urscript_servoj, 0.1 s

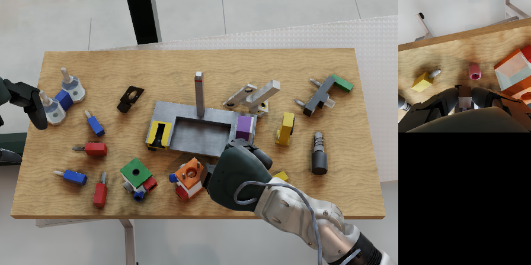R joints -20 -32 33 -25 -89 -21 17, 274 -35 130, 44 -7 -89, 20 98 2, 14, tips -25 69 121, -23 90 120, -53 37 50. L joints -33 62 10 19 7 -4 -68, 279 261 248, -34 -59 -73, 92 -37 -13, 50, tips 22 51 121, 23 108 118, 49 35 46. Camera 1 3 803, 46 3 -89, 1 -100 -3
servoj([-0.3572, -0.5654, 0.5683, -0.4417, -1.5488, -0.3597, 0.3028]) # right
rq_move(217) # right
set_thumb([-0.025, 0.069, 0.121]) # right
set_index([-0.023, 0.090, 0.120]) # right
set_middle([-0.053, 0.037, 0.050]) # right
servoj([-0.5809, 1.0897, 0.1785, 0.3240, 0.1180, -0.0701, -1.1916]) # left
rq_move(120) # left
set_thumb([0.022, 0.051, 0.121]) # left
set_index([0.023, 0.108, 0.118]) # left
set_middle([0.049, 0.035, 0.046]) # left

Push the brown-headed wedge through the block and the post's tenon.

servoj([-0.3647, -0.5617, 0.5521, -0.4397, -1.5589, -0.3474, 0.3033]) # right
rq_move(255) # right
rq_move(105) # left
